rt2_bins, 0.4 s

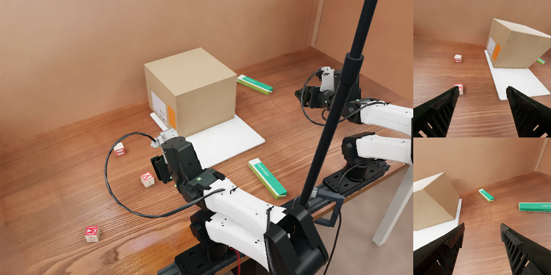R 278 -283 159, 94 -6 -34, -15 -96 -25, 61. L 253 238 154, 92 -19 -35, -14 -98 17, 69. Camera -428 527 844, 65 -39 -65, -52 -86 -1

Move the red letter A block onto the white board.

0 163 123 120 118 168 145 94 137 131 118 157 156 88 73
